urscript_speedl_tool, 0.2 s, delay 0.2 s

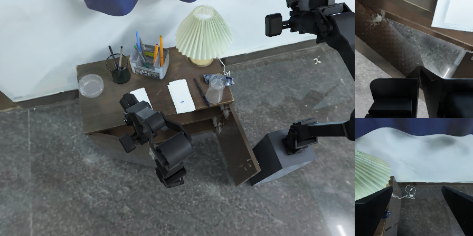R 348 616 629, -18 64 75, 97 -2 25, 86. L -109 929 321, 0 100 0, 84 0 54, 0. Camera 900, 1 91 41, 100 -1 0

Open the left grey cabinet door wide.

speedl(in_tool([0.000, 0.000, 0.000, 0.00, 0.00, 0.00]), a=5) # right
rq_move(1) # right
speedl(in_tool([-0.020, -0.053, -0.002, -0.01, 0.01, -0.32]), a=5) # left
rq_move(255) # left
